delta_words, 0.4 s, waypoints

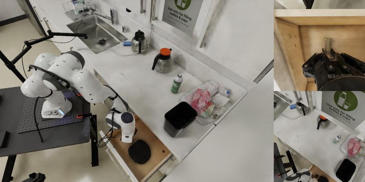R -55 1107 403, -1 100 1, 78 0 63, 32. Camera 980, 0 79 61, 100 0 0

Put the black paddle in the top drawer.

R right 7 down 17 near 2 tipnear 1 ccw 1 close 32
